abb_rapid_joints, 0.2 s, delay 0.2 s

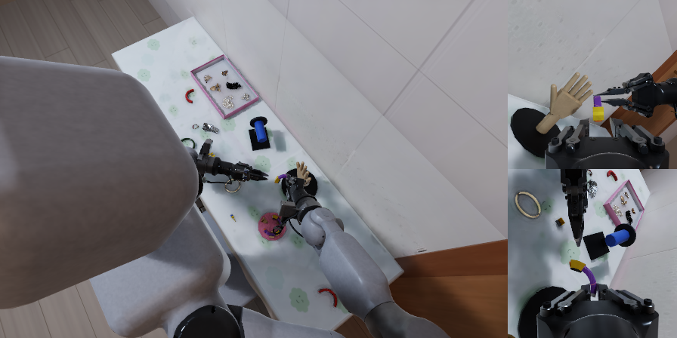R joints -155 -46 83 112 3 -7 -3, 403 48 175, 27 71 -65, 55 44 71, 9. L joints 74 -30 20 -104 -81 -28 26, 338 95 164, 70 -71 -7, -49 -54 69, 29. Camera 107 -174 1105, 21 31 -93, 83 -56 0
T_ROB_R: MoveAbsJ [-154.9,-46.0,83.1,111.8,3.4,-7.4,-2.7], vmax, fine, tool0;
T_ROB_R: g_MoveTo 8.9;
T_ROB_L: MoveAbsJ [73.9,-30.3,19.6,-104.2,-81.3,-27.9,25.8], vmax, fine, tool0;
T_ROB_L: g_MoveTo 29.1;

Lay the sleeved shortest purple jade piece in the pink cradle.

T_ROB_R: MoveAbsJ [-150.5,-49.1,83.1,107.7,2.3,-2.5,-21.1], vmax, fine, tool0;
T_ROB_R: g_MoveTo 0.0;
T_ROB_L: g_MoveTo 29.7;
